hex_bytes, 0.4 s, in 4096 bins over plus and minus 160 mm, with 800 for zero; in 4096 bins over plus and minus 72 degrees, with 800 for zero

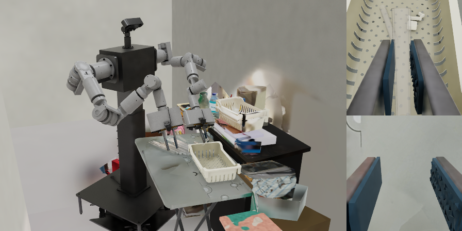R -4 687 1445, 26 87 -42, -96 17 -23, 34. L 172 729 1619, 23 62 -75, -95 -1 -30, 11. Camera 856, 0 34 94, 100 0 0

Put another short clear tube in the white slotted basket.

800800800800800800A1D7317FA8CD7FF7FC7FEEE1
